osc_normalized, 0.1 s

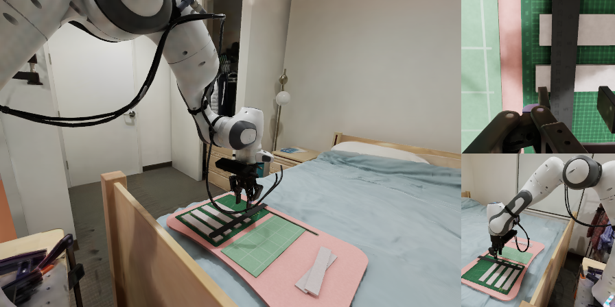R 652 49 91, 0 0 -100, -13 99 0, 45. Camera 156 -421 458, 64 72 -26, 76 -65 7

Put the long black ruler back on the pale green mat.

[0.000, 0.000, -0.031, 0.000, 0.000, 0.000, -0.03]
